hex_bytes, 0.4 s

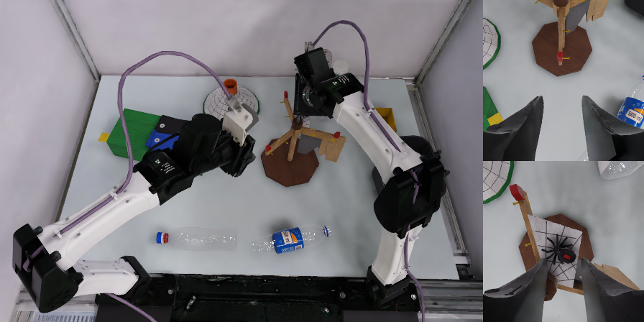R 169 757 612, 2 75 66, 100 1 -4, 37. L 6 705 451, 66 44 61, 68 0 -73, 36. Camera 983, -1 86 51, 100 1 0

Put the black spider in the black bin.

7E98098187FD7EF7FE96F8008008008008008009E6
